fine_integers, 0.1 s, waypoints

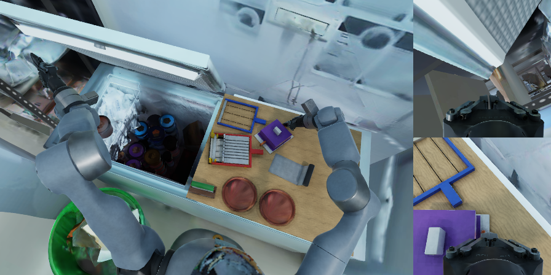R 745 -138 43, 27 38 -88, 81 -59 -1, 0. L 456 810 476, 47 85 23, -37 43 -82, 5. Camera 104 57 1068, 39 14 -91, 33 -95 0
74456,-13829,4283,-25394,-12955,-6237,0,45642,80956,47647,-11529,6796,468,470

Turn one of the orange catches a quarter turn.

74302,-12966,9029,-25432,-12997,-6237,80,47922,79902,51578,-10634,8944,1458,24
